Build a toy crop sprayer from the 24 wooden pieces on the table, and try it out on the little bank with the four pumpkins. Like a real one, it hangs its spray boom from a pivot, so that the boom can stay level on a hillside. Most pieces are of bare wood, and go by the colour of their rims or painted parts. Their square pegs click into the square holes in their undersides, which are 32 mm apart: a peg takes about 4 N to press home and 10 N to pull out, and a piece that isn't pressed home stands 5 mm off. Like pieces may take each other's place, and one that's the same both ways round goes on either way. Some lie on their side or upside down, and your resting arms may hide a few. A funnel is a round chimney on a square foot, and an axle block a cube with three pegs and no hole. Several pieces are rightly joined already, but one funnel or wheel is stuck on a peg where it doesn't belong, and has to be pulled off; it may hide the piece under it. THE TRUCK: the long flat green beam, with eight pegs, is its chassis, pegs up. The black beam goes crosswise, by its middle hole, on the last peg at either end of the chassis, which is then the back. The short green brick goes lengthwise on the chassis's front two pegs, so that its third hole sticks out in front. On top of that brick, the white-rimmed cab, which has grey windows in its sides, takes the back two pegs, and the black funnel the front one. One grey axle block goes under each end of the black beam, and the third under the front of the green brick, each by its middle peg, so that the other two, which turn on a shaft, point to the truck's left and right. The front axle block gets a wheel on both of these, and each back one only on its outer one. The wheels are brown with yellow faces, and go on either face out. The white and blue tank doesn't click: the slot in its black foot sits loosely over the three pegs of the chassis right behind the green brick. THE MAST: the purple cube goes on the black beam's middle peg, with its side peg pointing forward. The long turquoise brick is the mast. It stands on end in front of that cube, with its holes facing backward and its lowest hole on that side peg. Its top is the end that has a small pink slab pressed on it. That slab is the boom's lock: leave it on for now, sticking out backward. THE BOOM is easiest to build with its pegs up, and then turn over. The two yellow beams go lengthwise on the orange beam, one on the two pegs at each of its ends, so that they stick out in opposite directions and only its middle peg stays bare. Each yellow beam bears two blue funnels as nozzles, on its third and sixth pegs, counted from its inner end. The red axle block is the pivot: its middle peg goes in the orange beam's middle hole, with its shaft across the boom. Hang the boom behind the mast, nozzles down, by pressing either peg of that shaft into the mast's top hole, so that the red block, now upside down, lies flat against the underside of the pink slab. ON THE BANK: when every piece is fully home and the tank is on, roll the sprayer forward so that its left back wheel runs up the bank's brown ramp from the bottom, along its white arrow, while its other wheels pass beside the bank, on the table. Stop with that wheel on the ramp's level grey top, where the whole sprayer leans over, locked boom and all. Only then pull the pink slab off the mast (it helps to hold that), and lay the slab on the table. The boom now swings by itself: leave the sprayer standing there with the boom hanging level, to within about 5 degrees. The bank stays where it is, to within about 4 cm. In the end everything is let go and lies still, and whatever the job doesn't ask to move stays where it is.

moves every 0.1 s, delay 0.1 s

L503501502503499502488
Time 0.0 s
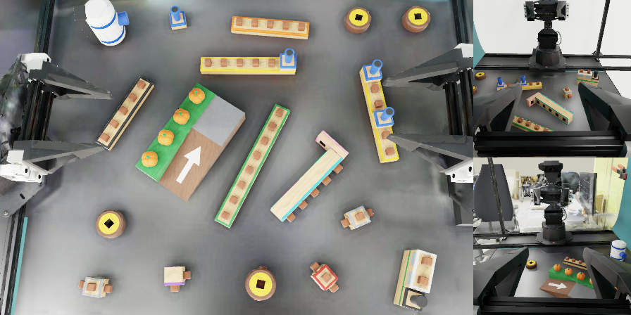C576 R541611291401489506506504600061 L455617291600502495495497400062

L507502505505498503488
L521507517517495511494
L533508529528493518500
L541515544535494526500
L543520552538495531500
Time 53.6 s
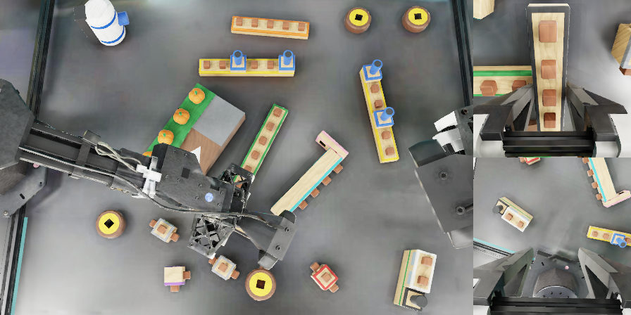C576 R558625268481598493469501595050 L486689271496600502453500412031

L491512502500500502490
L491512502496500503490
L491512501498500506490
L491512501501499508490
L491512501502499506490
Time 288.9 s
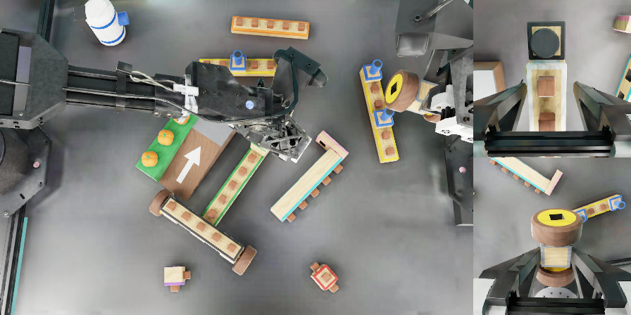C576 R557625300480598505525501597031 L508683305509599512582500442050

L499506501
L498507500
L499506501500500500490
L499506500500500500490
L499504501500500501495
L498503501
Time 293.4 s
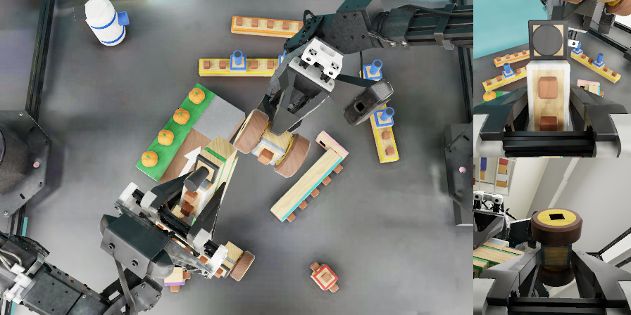C576 R506618286461461417537411525031 L487638277556522580582498443031

R483547527489505486490 L499499498
R486528510493503491490
R487509498495503495490
R492495492497501499490
R496491490
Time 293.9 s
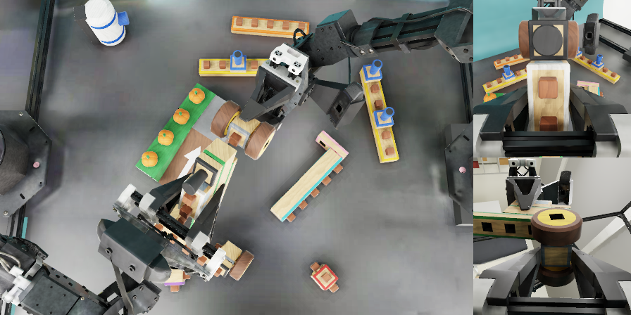C576 R498634294448459425524409533031 L487638276557520580582499442031

R499491492
R501492495
R502492497
R502492496
R502492496
R502492496
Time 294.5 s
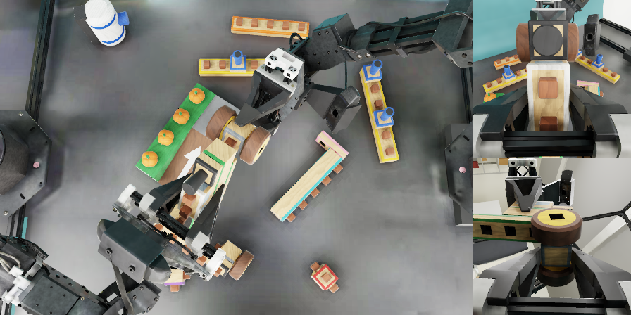C576 R497634293448458426524409534031 L487638276557520580582499442031

R502492497
R503494497
R502495498
R502497499
R501498500
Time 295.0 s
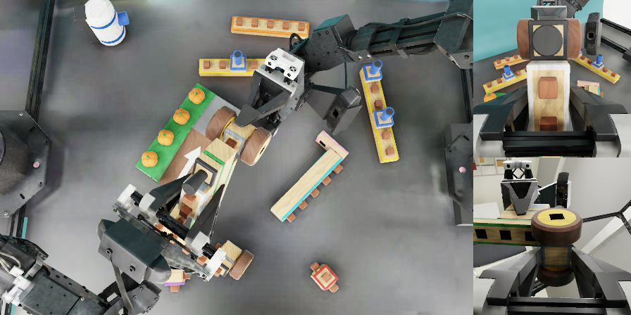C576 R497633292449457425524410535031 L487638276557520580582499442031

hold
hold
hold
R500501499499501501490
R500502499497502501490
R499502499496503502490
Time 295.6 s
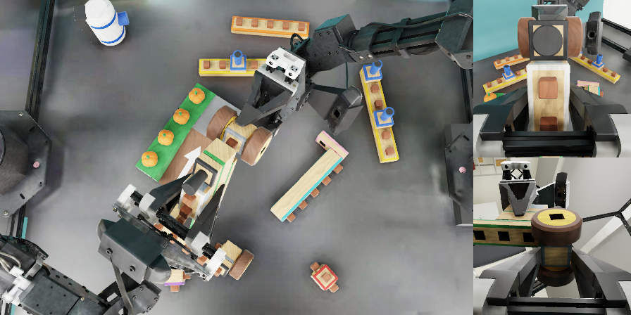C576 R497632292448456426525410536031 L487638276557520580582499442031

R498504498496503502490
R498505498498502501490
R499507500
R498507500
R499507501
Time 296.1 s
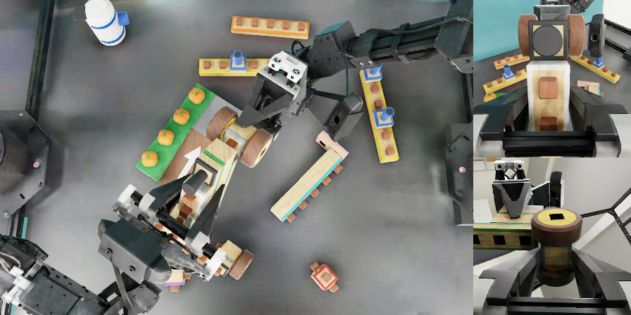C576 R497631291448453429528412539031 L487638276557520580582499442031

R498506501
R499505501
R499503500
hold
hold
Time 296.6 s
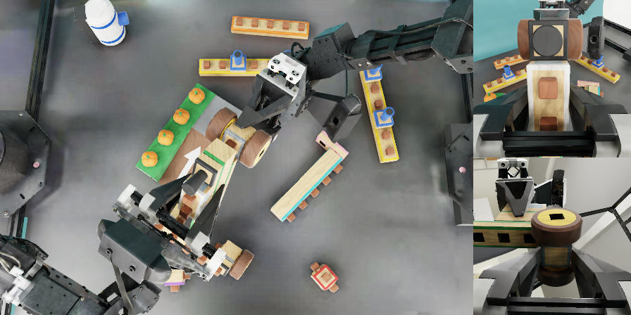C576 R497633291447453429527412539031 L487638276557520580582499442031

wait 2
R499499499
R499498498
R498497497
R497497497
R498496498
R499496498
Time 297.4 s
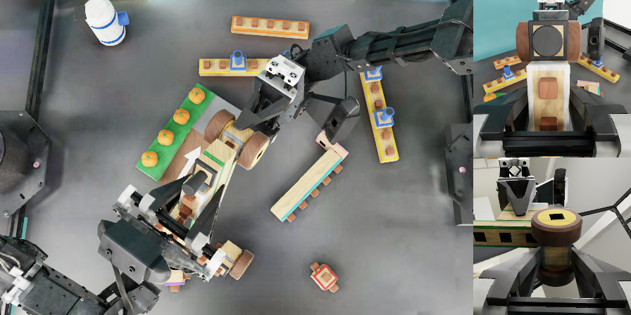C576 R496633291447453430527412538031 L487638276557520580582499442031

R500496499
R500496498
R500496498
R500497499
R500496499
R500497499
R500497499
hold
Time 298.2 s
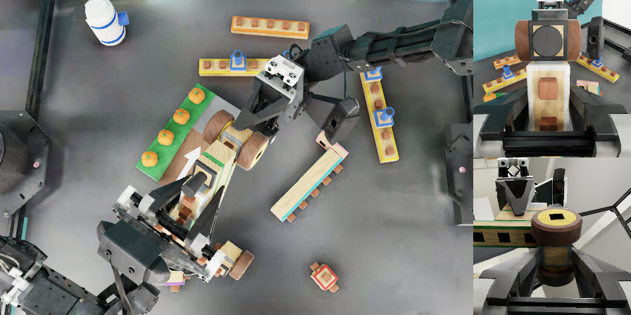C576 R496632291447453430527412539031 L487638276557520580581499442031

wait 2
R500501503
R500501502
R500500501
R500500500
R502501503
R503503505
R503503504
R502503505
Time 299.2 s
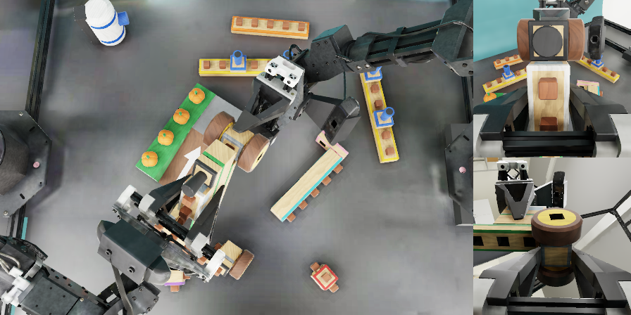C576 R496632290448453429527412538031 L487638276557520580581499442031

R501502503
R500501502
R499500501
R498501500
R498500499
R498498498
R497498496
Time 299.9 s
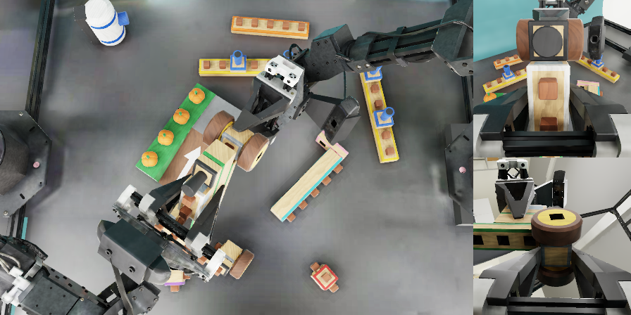C576 R496632290447453429527412538031 L487638276557520580582499442031

R497497496
R498498496
R499500498
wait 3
R498498497 L500500500
R496498495
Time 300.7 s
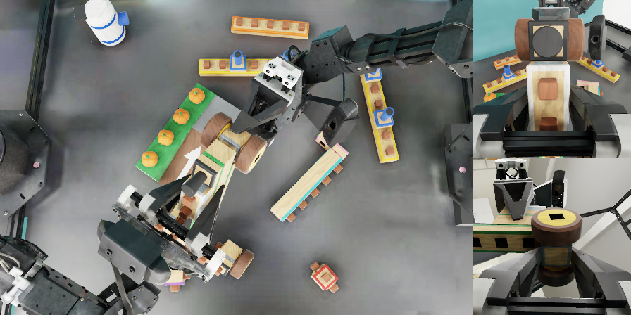C576 R495631289447453429527412538031 L487638276557520580582499442031

R496497492500499500490 L500501505500499500490
R497495489500498501490 L501502508500498500490
R498497489 L501502508
R498496486501497501490 L502503511500497501490
R498496482501496501490 L502504514499496501490
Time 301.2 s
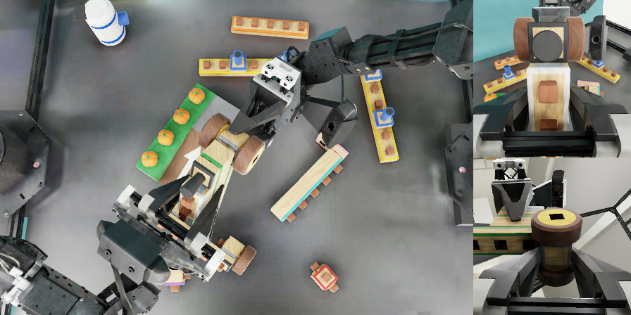C576 R494631289447453429527412539031 L487638276557520580582499442031

R498496481501496501490 L502504514499496501490
R499495477501495501490 L503505517499495501490
R499495474501494501490 L503506520499495502490
R499495473501494502490 L503506521499494502490
R499494470502493501490 L504506523499494502490
R499492467503493501490 L504507526499493502490
R499493466504492500490 L504508528499492502490
R500495468501491503490 L504508528499492502490
R500496469499490505490 L504508527499492502490
R501497469498493503490 L504508528499492502490
R501498470497497501490 L503509528498492502490
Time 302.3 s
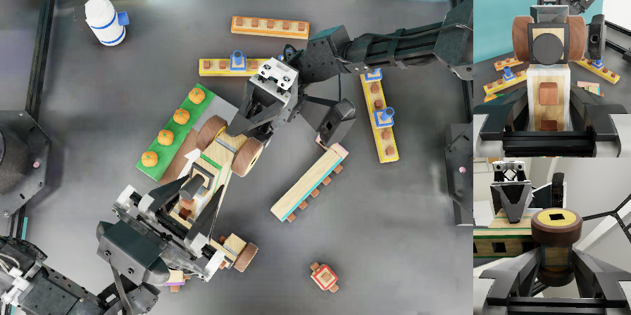C576 R494629288449453428527412538031 L487638276557519580582499442031

R501499469499496500490 L503510529498492502490
R501498470502493501490 L504509527498493502490
R501497470502492501490 L504509528499492502490
R501498471502492501490 L503509528498492502490
R501497470502493501490 L503509527499492503490
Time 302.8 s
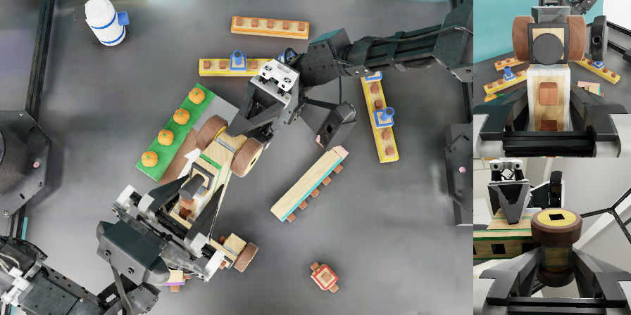C576 R494629288448452430528412539031 L487638276557519580582499442031

R501498470502493501490 L504509528498492502490
R501498470502493501490 L504508527498492502490
R501498470502493501490 L503509528499492502490
R501497470502493501490 L503509528499492502490
R501498471502493501490 L503510528499492503490
R501497470502493501490 L503509528499492503490
R501498471502493501490 L504509528499492502490
R500499485501496500490 L502504514499496501490
R500500500500500500490 L500500500500500500490
R503502503
R506504505 L500501502
R507506507
R508507510 L500501503
R507507509
R506507506
R505507504 L497501499
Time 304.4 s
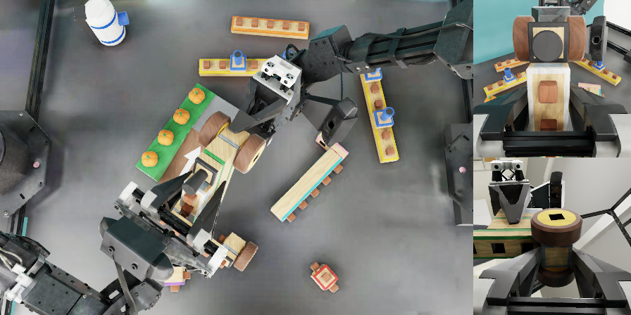C576 R495629289448452429528412539031 L487637277557519580582500442031

R505507505 L497501499
R505507504 L498502499
R505507504 L498502499
R505507505 L497502499
R504507505 L497502499
R502503502 L498501499
R500500500 L500498499
R500500500500500500516
R501501501500500500516
R501502501500500500513
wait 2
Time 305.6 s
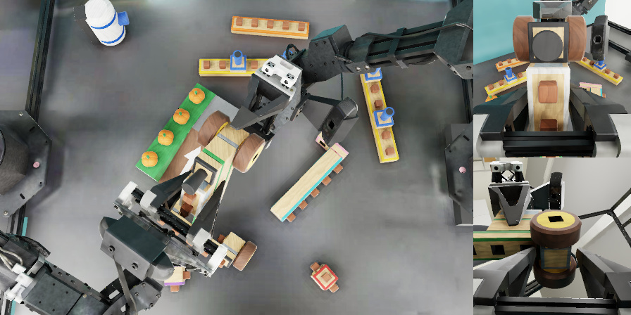C576 R495629289448452429528412539045 L487638277556520581582500443031

hold
R500502501
R501503502
R502503504
R508507509501500500500
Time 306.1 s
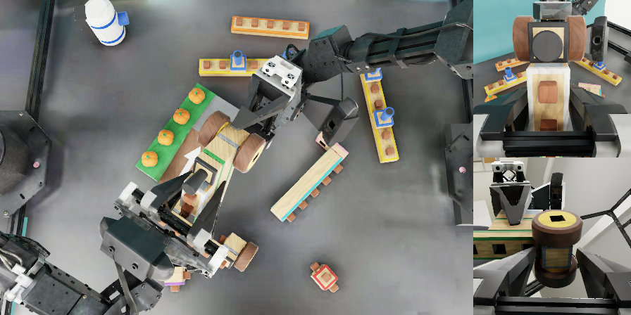C576 R495629289449452429528412539045 L487637277556520581582500443031

R513512516
R527509512509502503505
R538505503517502507505
R552495484529500515500
R561490471536498521500
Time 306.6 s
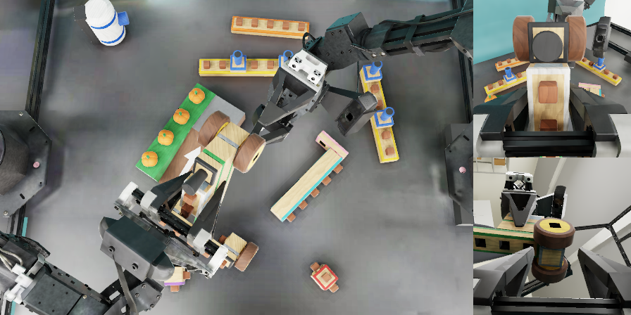C576 R506631290452460422536410525049 L487637277556520581582499443031

R562493468541495526500
R561499471543493528500
R555507478543491530500 L502502504499501501490
R550510484542489531500 L504504507497501502490
R544514491541487531500 L514511520489502508490
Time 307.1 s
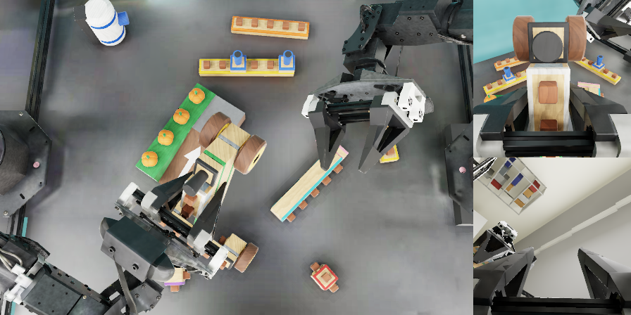C576 R532627277471500404574437477049 L488638277557521580581500442031

R539516497541485531500 L522517533483502513490
R535517506541483530500 L528524542477501516490
R532517513541481530500 L530529543475502518490
R529516521541479529500 L529533539474502518490
R525513527541478528500 L528536535473502518490
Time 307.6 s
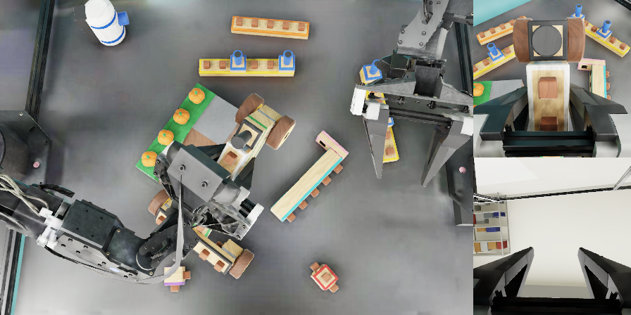C576 R550632276484550415598499481049 L498648289551554567579503438031

R521508534542476526500 L526541530473500517490
R518505539542474524500 L524546527473500517490
R514500544543471521500 L520547522473499516490
R511495546543469518500 L517548519474498516490
R505489547542467514500 L513540513478498513490
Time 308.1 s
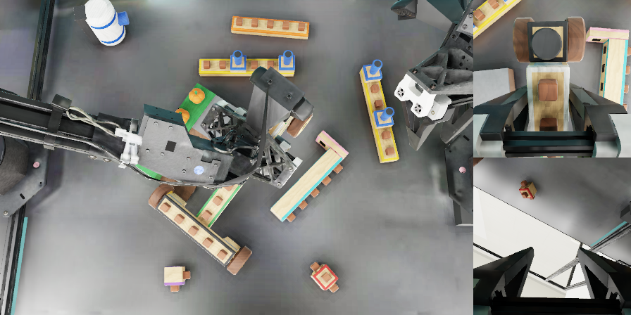C576 R561634290484588455587534535049 L508667301529587540576503436031

R501484547542465511500 L509531509482498509490
R494480543538465507500 L507520505487498505490
R490479539535466503500 L505513502491498503490
R488484528524477501500 L504507502494498501490
R489490518515486500500 L504502501496498500490
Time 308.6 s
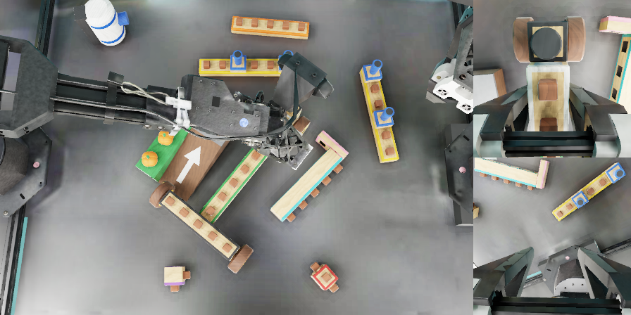C576 R562627307482598500550509586049 L510679305515596522577502436031

R492496511507494500500 L503500500497498499490
R493499507503497500500 L502500499498499499490
R493501505 L502500498498499499490
R493501505 L503500499
R493501505 L502501499498498499490
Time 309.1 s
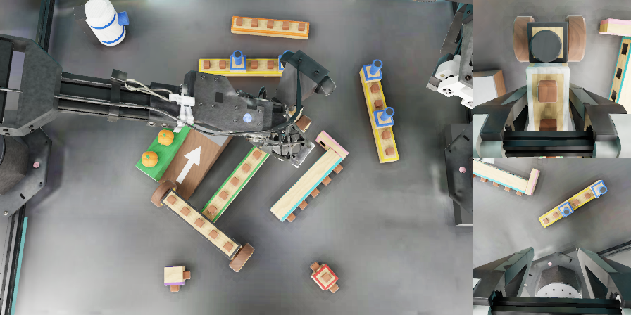C576 R562625310481598507544502590049 L511679305514597520577502436031

R493500505 L502500499
R495501503 L502500499
R497501502 L502500498
R498500501
hold
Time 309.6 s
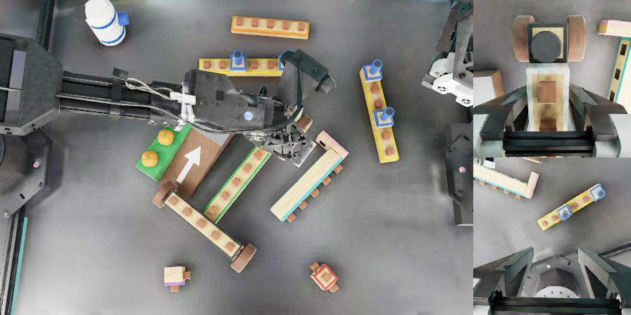C576 R560625311481598508543501590049 L511679305514597519578501437031

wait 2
L500500500500500499516
L500500500500500499516
L499500499500500500513
L497500501
L498500501
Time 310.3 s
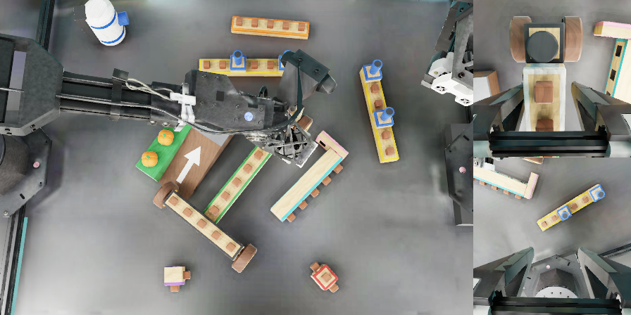C576 R560625311481598508543501590049 L512679304516597519578499437045

L498500501
L498501501
L499498500
L499495500
L497485498
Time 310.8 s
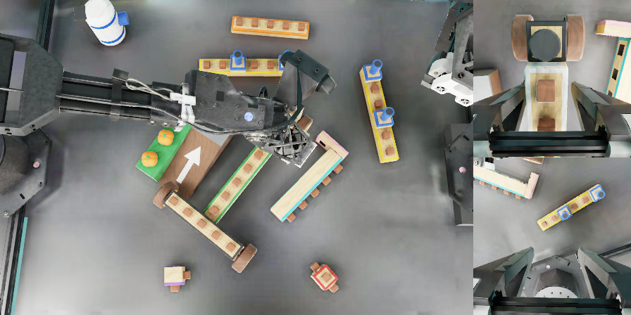C576 R560625311481598508543501590049 L511679304515597519578500438045

L496475495
L496464494
L498454494500501497500
L498450507502502497500
L498449520504504497500
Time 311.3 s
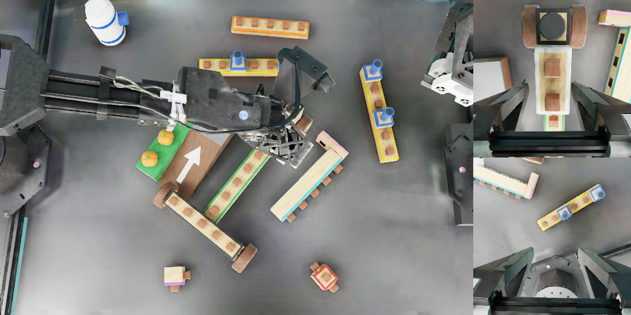C576 R560625311481598508543501590049 L508672303512597520578503437045

L492454544508505500500
L486458565511506503500
L474470578511505509500
L465479581511505512500
L455489573509505516500
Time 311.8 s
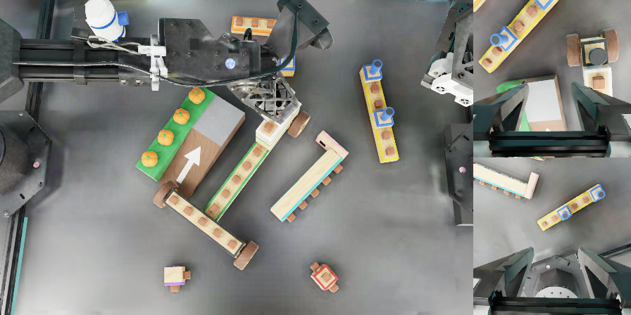C576 R560625311481598508543501590049 L502660323505595530568518429046

L448496566507506519500
L441501560505506522500
L437503557503505523500
L433506550500505525500
L430509546499504526500
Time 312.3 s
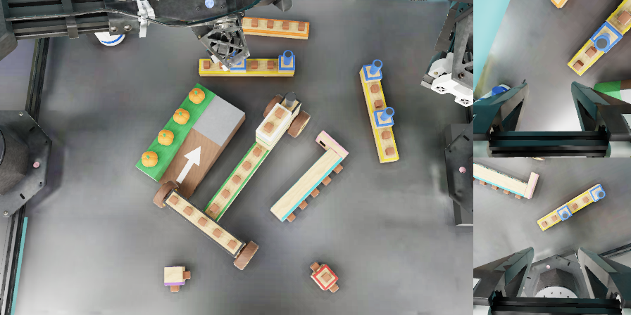C576 R560625311481598508543501590049 L479663350478590538548544424046

L428516536495504527500
L427521530493504528500
L434526523492503525500
L442531518492501521500
L462523511495500513500
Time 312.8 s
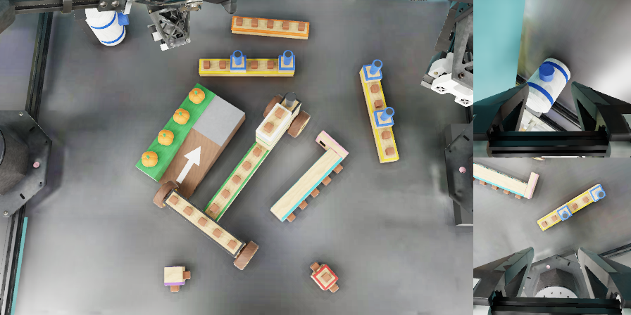C576 R560625311481598508543501590049 L450671364448578534522551417046

L478515506497500507500
L489508503499500503500
L493505501
L495503501
L495503501
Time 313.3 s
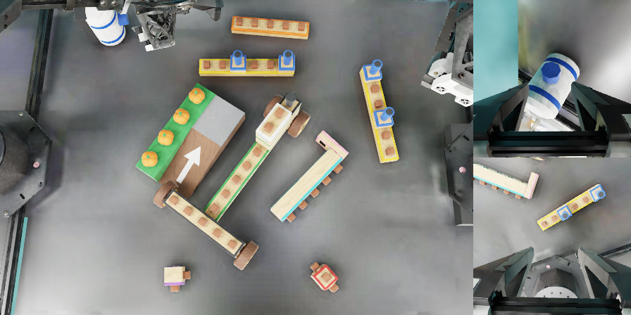C576 R560625311481598508543501590049 L443675366442575532518550415046

L495502501
L497501501
L497501501
L498501500
hold
hold
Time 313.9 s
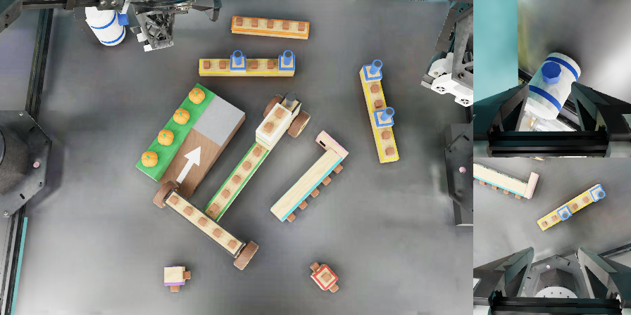C576 R560625311481598508543501590049 L442676367441575532518550415046

hold
L498502501
L498503501
L492510504
L488516507
L486519508
L487518508
L491512505
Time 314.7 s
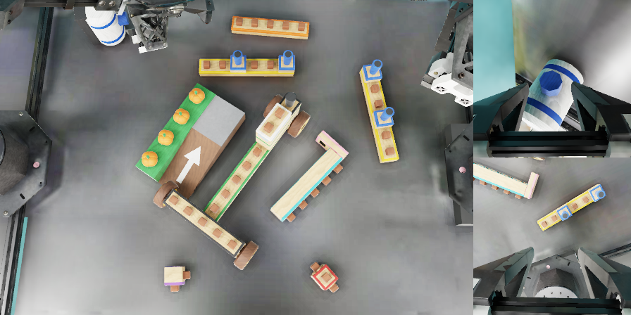C576 R560625311481598508543501590049 L438681369441574531518550415046

L495507502
L498503500
L500501500
hold
hold
